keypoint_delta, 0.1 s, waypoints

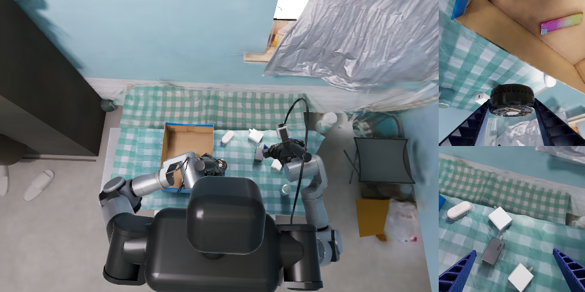R 251 1150 385, -17 75 64, 96 -2 28, 103. L 1 1177 284, 31 92 24, -57 -2 82, 60. Camera 1341, 0 95 31, 100 0 0

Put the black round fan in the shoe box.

R467526517496501492493501501 L461490512537504446475501506
